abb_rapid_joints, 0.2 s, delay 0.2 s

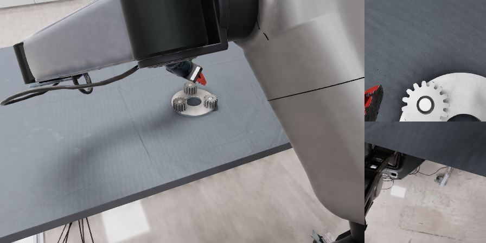R joints 33 123 -25 9 -89 84, 153 -243 183, -33 1 -94, 26 -96 -10, 98. L joints -11 149 -63 50 50 -30, 393 7 59, 27 -60 -75, -91 -42 1, 78. Camera -320 362 579, 69 -30 -66, -41 -91 0
T_ROB_R: MoveAbsJ [32.6,123.3,-24.6,9.0,-88.9,83.6], vmax, fine, tool0;
T_ROB_R: g_MoveTo 98.0;
T_ROB_L: MoveAbsJ [-10.7,148.7,-62.6,50.3,50.0,-30.1], vmax, fine, tool0;
T_ROB_L: g_MoveTo 77.9;

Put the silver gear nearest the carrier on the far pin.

T_ROB_L: MoveAbsJ [-12.2,148.0,-61.6,49.4,50.5,-30.6], vmax, fine, tool0;
T_ROB_L: g_MoveTo 78.5;
